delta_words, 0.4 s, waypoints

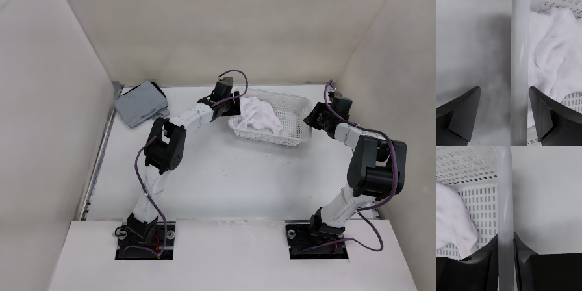R 391 772 576, -7 61 79, 92 34 -18, 14. L 61 787 641, 36 64 68, 93 -33 -18, 64. Camera 857, 0 87 50, 100 0 0

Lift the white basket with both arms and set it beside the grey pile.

R right 1 near 4 cw 1 close 14 L right 9 down 1 tipaway 1 tipright 1 close 64
